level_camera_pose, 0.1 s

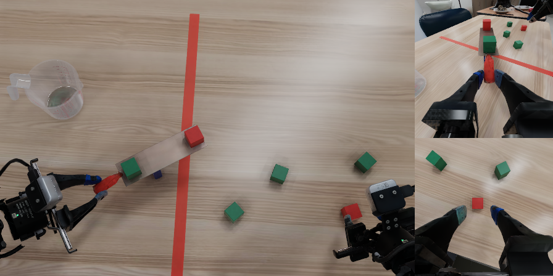R 259 857 154, -16 81 57, 96 -1 29, 44. L -178 841 199, 85 28 44, 45 3 -89, 19. Camera 908, 0 95 32, 100 0 0
R565714288484581557596499529044 L456710300585528544545503411019

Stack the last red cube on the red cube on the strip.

R564715289483581557596500529045 L456710300585528544545503411000
